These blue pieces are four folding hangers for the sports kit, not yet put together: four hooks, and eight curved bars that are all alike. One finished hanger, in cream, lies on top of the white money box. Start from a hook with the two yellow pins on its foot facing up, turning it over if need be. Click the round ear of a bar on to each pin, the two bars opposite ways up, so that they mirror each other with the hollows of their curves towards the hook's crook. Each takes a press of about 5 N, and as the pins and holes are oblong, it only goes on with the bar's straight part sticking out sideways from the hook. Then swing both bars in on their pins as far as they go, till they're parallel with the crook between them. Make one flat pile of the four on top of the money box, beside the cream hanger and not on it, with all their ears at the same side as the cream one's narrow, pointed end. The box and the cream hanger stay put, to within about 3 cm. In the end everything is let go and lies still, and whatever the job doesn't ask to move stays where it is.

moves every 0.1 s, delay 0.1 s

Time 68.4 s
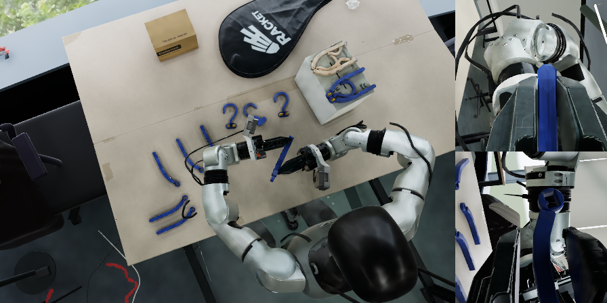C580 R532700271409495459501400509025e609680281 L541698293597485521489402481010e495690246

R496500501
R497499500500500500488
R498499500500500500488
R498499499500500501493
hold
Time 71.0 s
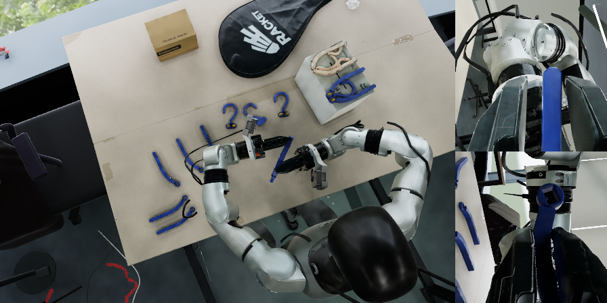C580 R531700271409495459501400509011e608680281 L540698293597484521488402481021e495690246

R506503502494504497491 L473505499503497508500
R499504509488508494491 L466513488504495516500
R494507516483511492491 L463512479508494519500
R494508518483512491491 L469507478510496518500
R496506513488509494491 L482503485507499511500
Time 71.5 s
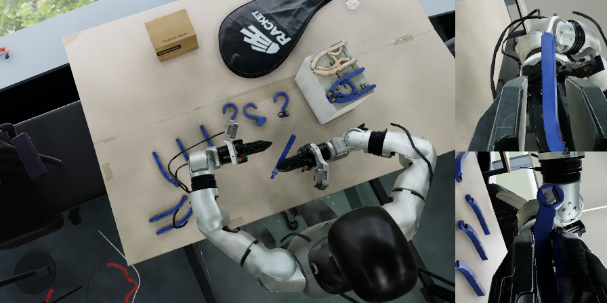C580 R531701274406496467496402522011e610680280 L527702290596501526507403476021e490686242

R496506512488509493491 L480502486508499512500
R495508513486509492491 L476506484509498515500
R497506511488508494491 L477506486508498513500
R496506512488508494491 L477507486508499513500
R495507514487509493491 L474508484509500515500
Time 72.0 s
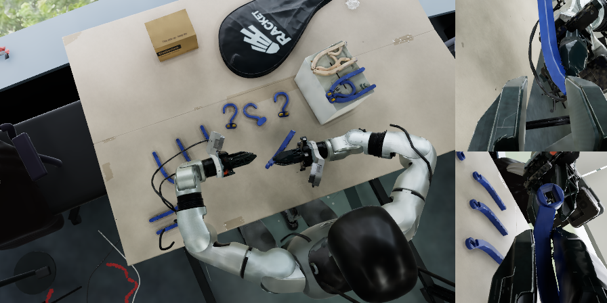C580 R529704280402501480491409540011e610680280 L517704283594517530527410465021e483682231

R496506511489508494491 L476507486507499513500
R495506511488508494491 L476509485508500514500
R494507512486509493491 L473511483508501516500
R496506511489507494491 L475509486507500514500
R495507511488507494491 L477509485506502514500
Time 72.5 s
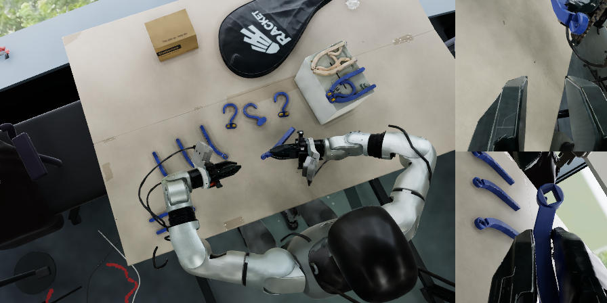C580 R528707285401508492489418557011e610680280 L506707277589533533545423455021e481679223

R494508512487509493491 L472512482507503517500
R495506510490507495491e500504499 L475510485505501514500
R496507510489507494491e500504499 L476510485505503515500
R494507513487509494491 L472512483505503517500
R493508517484511492491 L464515479506504523500
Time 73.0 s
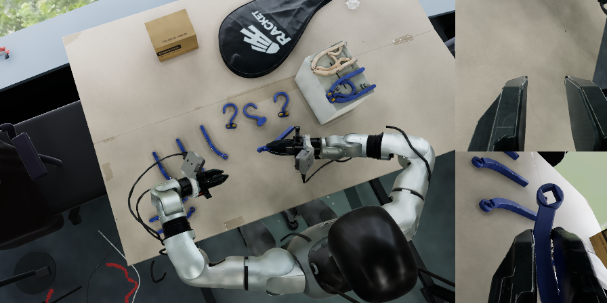C580 R526710290401517501489430571011e609681280 L497711271582547533557438447021e480676218

R492509516483511491491 L464516479506504523500
R493509517483512491491 L464516479505504524500
R493511517482512491491 L463516479504504524500
R493511517482512491491 L464515479503504524500
R493511517483512491491 L463515479503504525500
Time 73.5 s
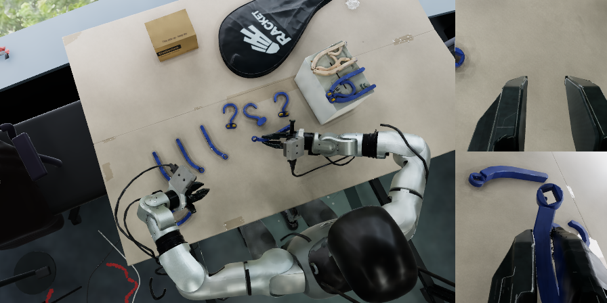C580 R524715297406532512495452587011e606680282 L483717262566568532569463437021e480673212

R494511518483512491491 L463516479502503525500
R494512518483512491491 L464516479502503525500
R494511518484511492491 L466515480502503524500
R495509517486510493491 L469513482501503522500
R496506513489508495491 L475510486501502517500
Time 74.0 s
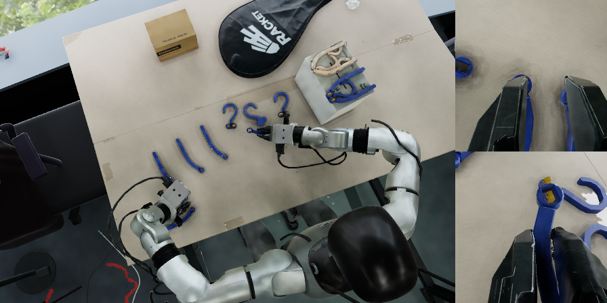C580 R521722304414548517506476597011e600680284 L470724254541585532573490432021e481669208

R496506513490508495491 L484505490500500510500
R495506514490508494491 L490502493499499505500
R494505512490507495491 L493500494499498503500
R497502509494505497491 L494501494498498503500
R498501508495504498491 L494500495498498502500
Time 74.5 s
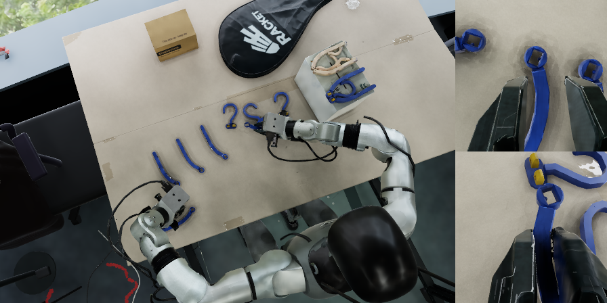C580 R520726308421558518515489598011e595680285 L466726253533589532572499430021e481668206

R496500507495504498491 L494500495498498502500
R495500508495504498491 L494500496
R496500508495504497491 L497500498
R496501508494504497491 L497499499
R496500507496503498491e492503500
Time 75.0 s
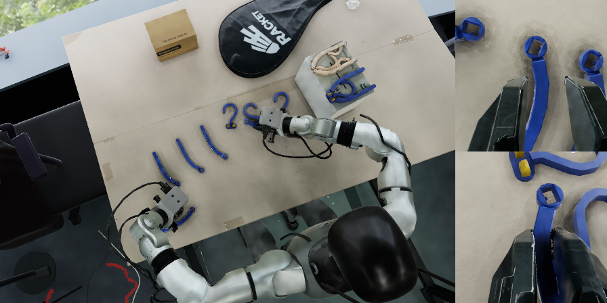C580 R519728311425564518522497598011e591680285 L465726251531590531573499431021e481668206

R498498506498502500491
R498495504
R499497502
R499498501
R499498501
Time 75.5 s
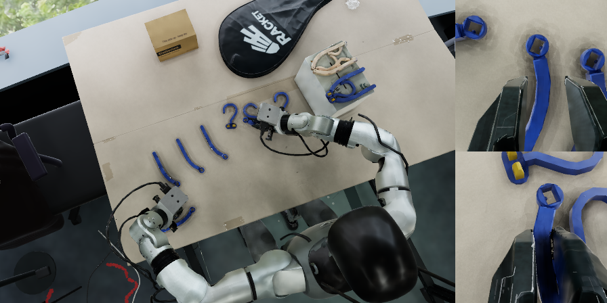C580 R519728312426565518524501597011e589681285 L465726251531590532573499431021e481668206

R499498501
hold
hold
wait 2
R493501497500501500491
R487501494
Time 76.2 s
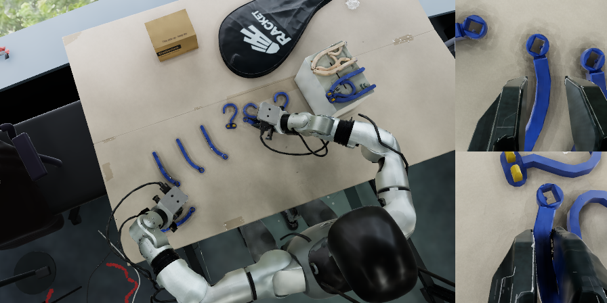C580 R518728312426565518524501597011e589681285 L465726251531590532573499431021e481668206

R482502493500503500491
R482501495500504500491
R483501494500504500491
R487500498501504500491
R492499499
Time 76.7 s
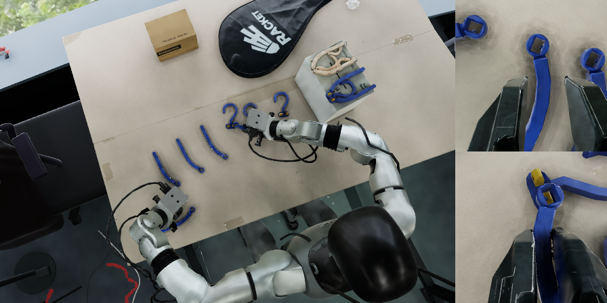C580 R511729308427565519526501597011e583683284 L465726251531590532573499431021e481668206

R496499501
R498500501
R499501500
R499502500
R499502500
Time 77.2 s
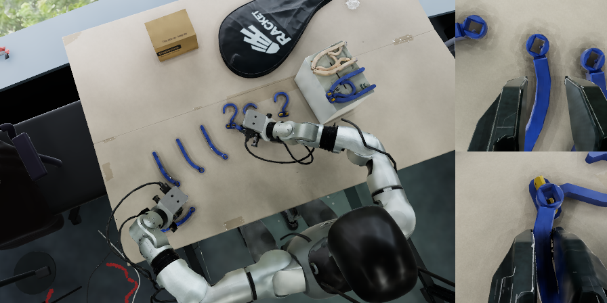C580 R509730308427565521528500596011e581683283 L465726251531590532573499431021e481668206

R500504500
R500505499
R501506499
R501507499
R501508499
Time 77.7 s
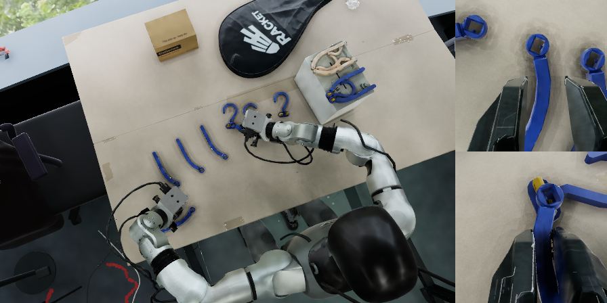C580 R509730309427565522529500596011e581684283 L465726251531590532573499431021e481668206

R502510499
R503513498
R504516498
R505517498499499497491
R506518496498499496491
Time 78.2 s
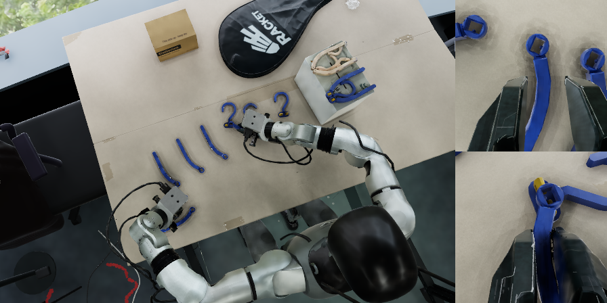C580 R507731309424561523529500596011e580685283 L465726251531590532573499431021e481668206

R507517496498500495491
R508517495498500495491
R509512495498500494491
R509508495498500494491
R509496495497500494491
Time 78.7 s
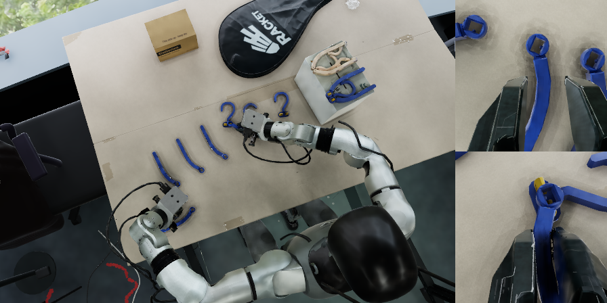C580 R507731309425562523528499596011e580685283 L465726251531590532573499431021e481668206

R505480497498500498491
R508479487
R509483475499501501491
R515490466
R516494460499502500491
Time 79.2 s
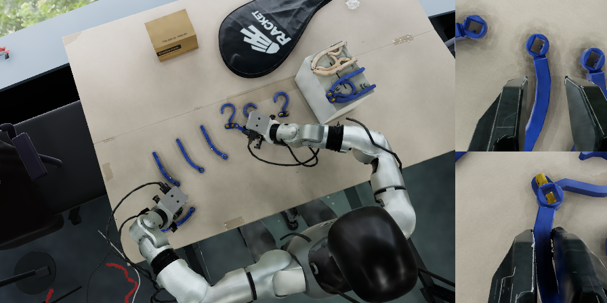C580 R512726305428565523530499596011e585682284 L465726251531590532573499431021e481668206

R514495466e518511497
R513496465499501500491e516513496 L500508500
R515496465500502501491 L500516499
R515496467 L500519500
R515499465499501501491 L501519499
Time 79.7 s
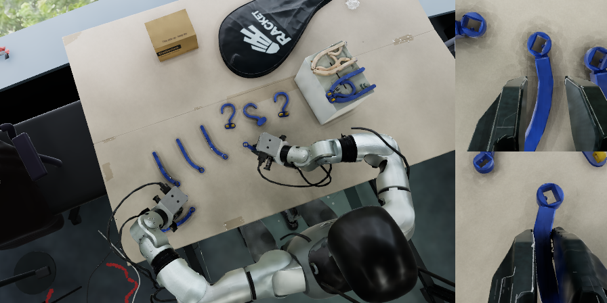C580 R519725290429565525533499595011e593686283 L465729251531590532573499431021e481669206

R516502465499502501491 L500516499
R516503467 L500514499
R515505470499501500491 L501510499
R513506474499501499491 L501506499
R511507476 L501505499
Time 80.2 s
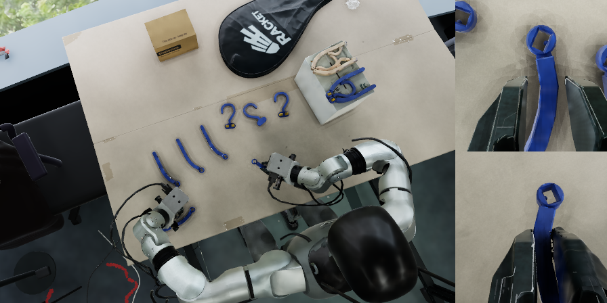C580 R525726278429564527535499594011e597691280 L464734251531590532573500432021e480673207

R509505479 L502505499
R505508486 L502504499500500500491
R503510491e503511493 L502503499500500500491
R502512494e503511493 L503502500500501499494
R502511496 L502502500
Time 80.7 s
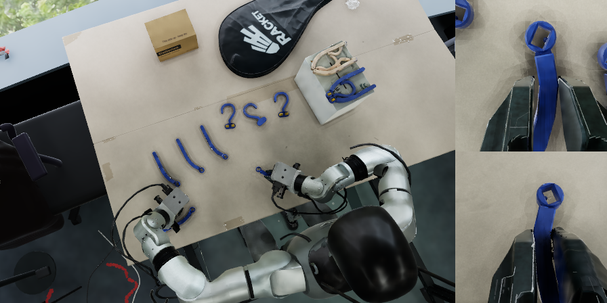C580 R527728273429565528537500593011e599695278 L464734251530590532573500432013e480673207

R501507497
R501508496 L501501500500500500487
R501510494 L500500500500500500487
R501509494 L501500500500500500490
R501506494 L500500500500500500490
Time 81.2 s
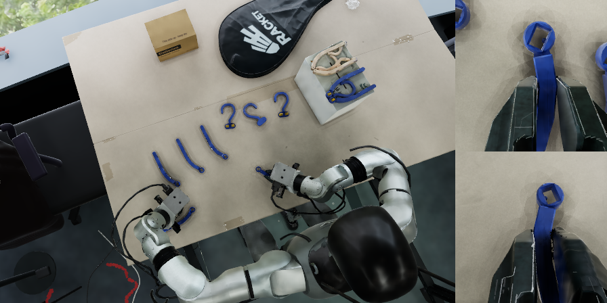C580 R527731273429565529537499593011e599697277 L465735251531590532573500431011e480673207

R501504494 L500500500500500500490
R501504494
R502504494
R501502495
R501501497
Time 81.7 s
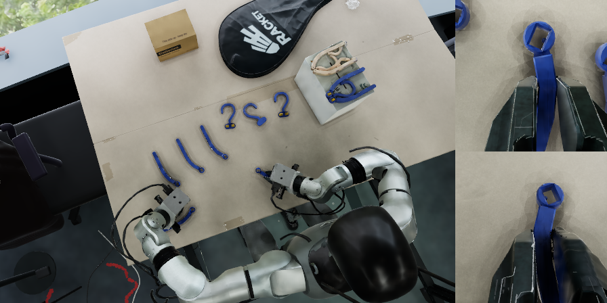C580 R528732273430565528536499593011e599697276 L465735251531590532573500431011e480673207

R500500498
hold
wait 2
R500502499500501500491 L500499500
R500503499 L500498500
R500503500501501501514 L500486500
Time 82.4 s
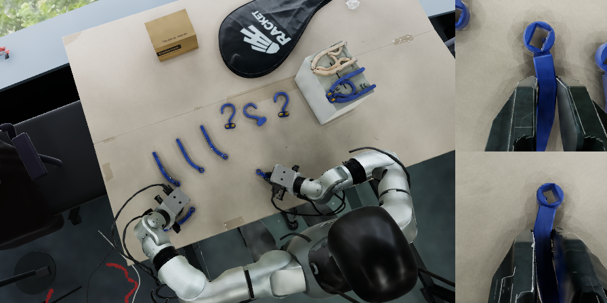C580 R528733272429565527536500593011e600698276 L465735251531590532573500431011e480673207

R500501502501500501510 L500474501
R500501502501500500507 L513476509500503499490
R501501502 L526484517501506498490
R501497502 L535491521501508499490
R501493501 L535493522501509500490
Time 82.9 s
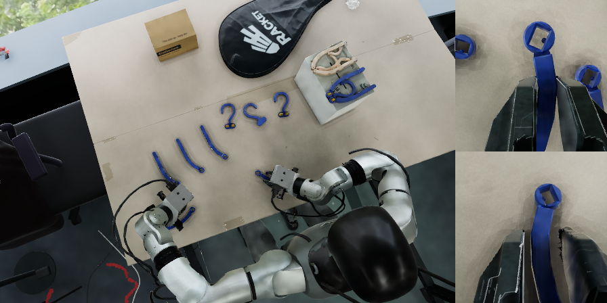C580 R528733271429565528536500593020e600698276 L469728254533590530570499428011e481669207

R501492501 L531494520500509501490
R500488501 L532496520500509501490
R500484501 L534497520500509501490
R500483501 L534498520501509501490
R507486501499497498528 L534498521501509501490
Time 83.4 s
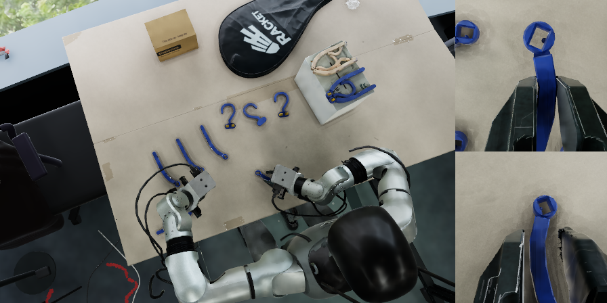C580 R527729271429564528536499593020e599696277 L484726262536590525560498420011e480669209

R514489501499495496528 L535499522501510501490
R517490499498493495517 L532499521501509501490
R518493497498491494531 L532501520501509501490
R517495497498491494529 L529502517500508502490
R516496497498492495517 L526503516500508502490
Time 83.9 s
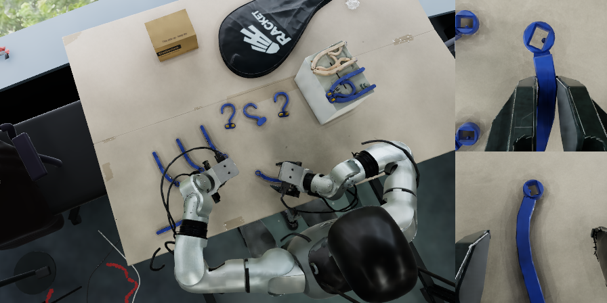C580 R534725272431570522528498596067e604689280 L498726271540589521550499413010e480675217

R513497498498494496500 L520502512501506501490
R511499498499494497500 L516502510501505501490
R510500499499495497500 L514501509501505501490
R510500501500496497500 L514500509502505501490
R508500502500497497500 L511499508502504501490e503509509
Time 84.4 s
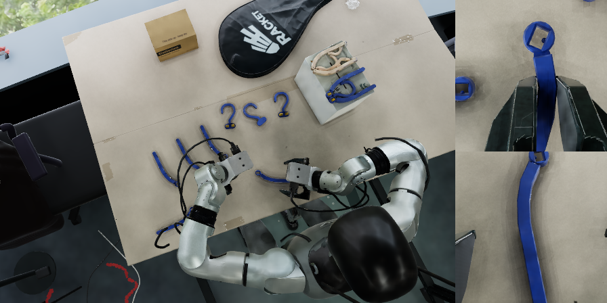C580 R540725271434574513519500598076e609684280 L506728275541590517543498410010e481678224

R507500502500497498500 L510499507502503501490e503508508
R506500502500497498500 L510497509503503501490
R506500503 L508496508503503501490
R506501502500498498500 L509497508503504500490
R504500503 L508497506502503500490
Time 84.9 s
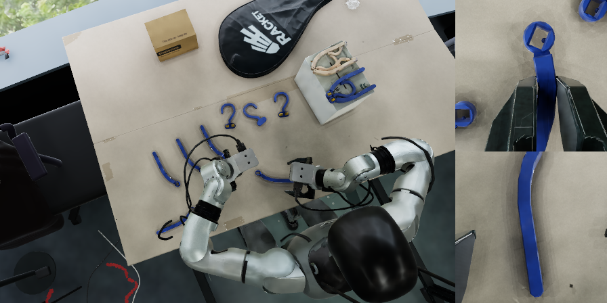C580 R543725270436576509515500599076e611682279 L510729277541590516541498409010e482681227

R503500502 L505497505
R501499503 L503496504
R501499503 L502497504
R501499503 L503497504
R501499503 L503496504
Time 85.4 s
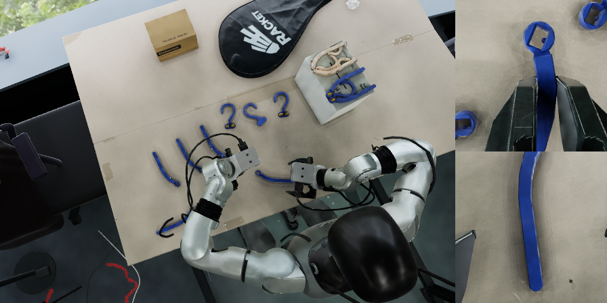C580 R543725270437577508514501599076e611681279 L511729278541590516540498408010e482681228

R500499502 L502497503
R500500502 L502497502
L502498501
L501498501
hold
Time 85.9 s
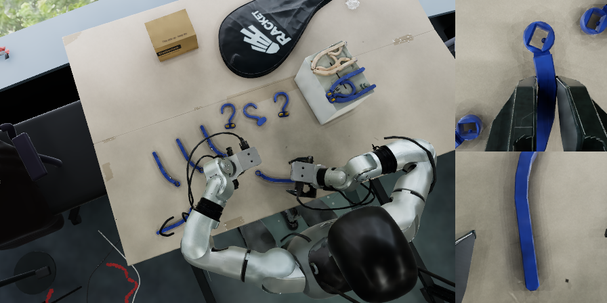C580 R543725271437577509514500599076e612681279 L511729279541590516539499408010e482681228

hold
hold
R491496501501506502483
R481493502502512505483
R474493501502516507474
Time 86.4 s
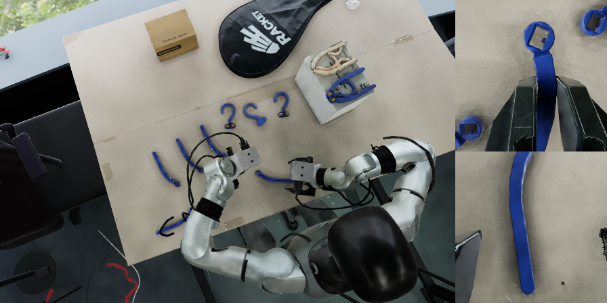C580 R542724271436576513518499598065e610682279 L511729279541590517538499408010e482681228

R475496502502518506482
R477499502501518505473
R481503502501516504481
R485504503501513504490
R488504503501510503500
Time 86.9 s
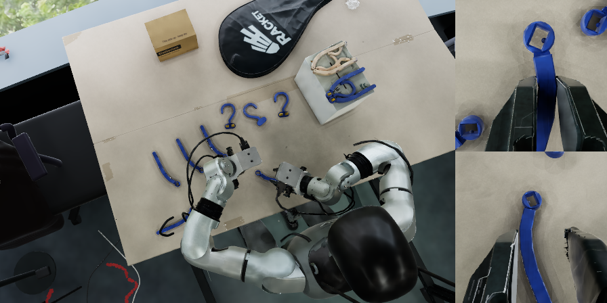C580 R531723272434569530540499592027e598691280 L511729279541590517538499408010e482681228

R490504502501508503500
R491504500501507502500
R492504500501506502500
R492503500501505502500
R492503499501505503500
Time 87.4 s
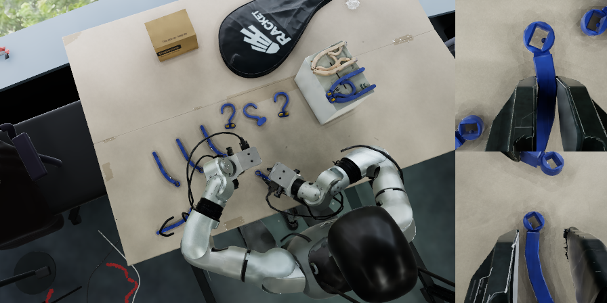C580 R527724273436566539551499586026e593696278 L511729279541590517539499408010e482681228

R494502499500504502500
R496501498
R498500498
R498500497
R498500496
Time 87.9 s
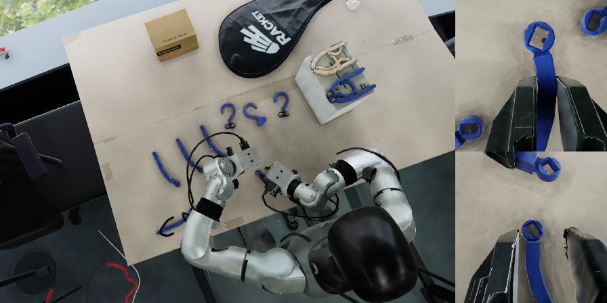C580 R525725274437565542555499584026e591698277 L511729279541590517539499408010e482681228

R498499496
R499499497
R500500498
hold
hold
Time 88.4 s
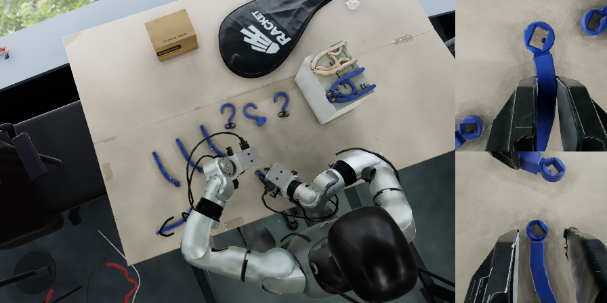C580 R525725273437565542555499584026e591698277 L511729279541590517539499408010e482681228

hold
hold
R500511500500498500500 L490496496
R499521500500496500500 L480492492
R500524501501497500500 L470493488
R500520503 L468498485
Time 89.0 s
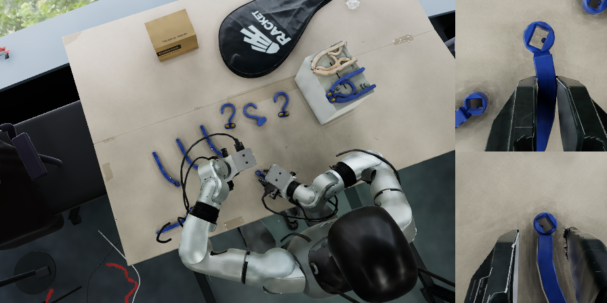C580 R524729272435565539552500585026e592700276 L506727277540590517539500408010e481679225

R500513503 L477500489
R500508503 L477504490
R500504501 L475508489
R501503501500500500487 L480507491
R501502500500500500487 L490503496
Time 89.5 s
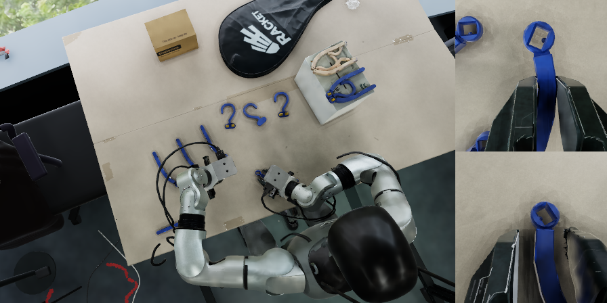C580 R524734273435564540551499586023e593701274 L494728272541590517539499408010e480678219

R501501500500500500493 L499501498
L499502498
L499502498
L500501499
R500500501500500500487 L500501499
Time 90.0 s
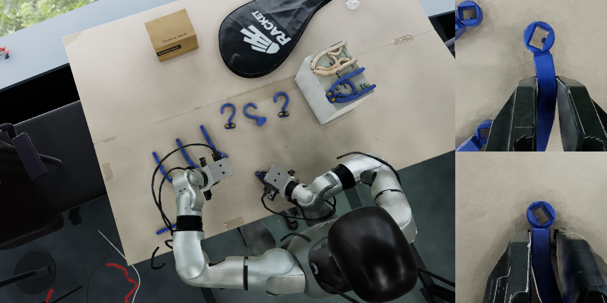C580 R524734273434564540551500586014e593701274 L493728271541590517538500407010e480678219

R500500501500500500487
R500500501500500500490
R500500500500500500490
R500500500500500500490
R500499500
R500498500
R500486500
R500474500
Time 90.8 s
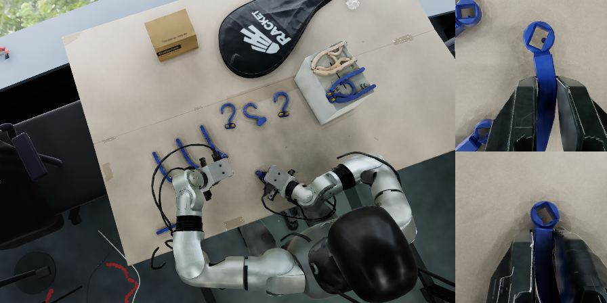C580 R525734273434564540551500586012e593701275 L493729271541590517538500408010e480678219

R496474511
R493483522499499500490
R490490534500499500490
R488493538499498500490
R490494533
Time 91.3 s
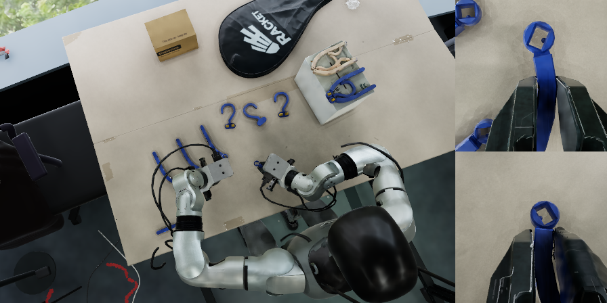C580 R522726281434564539550499587012e592695279 L493729271541590517538500408010e480678219

R491496535
R489497537500499500490e495492504
R490496538e494493503
R490497539
R489497536501499501490
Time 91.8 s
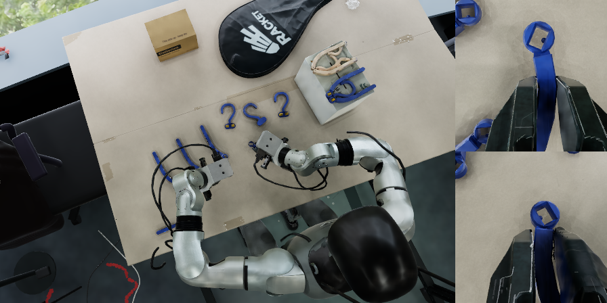C580 R519727295434566536548500588012e591690282 L493729271541590517538500408010e480678219

R489498533
R492498527
R494499521
R494498518
R493497516
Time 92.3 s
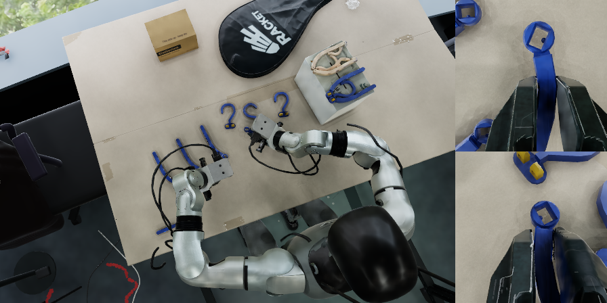C580 R516728306434566535547500588012e588687283 L493729271541590517538500408010e480678219

R494497514501500502490
R495496512
R495495512
R494495511
R494495511502499501490
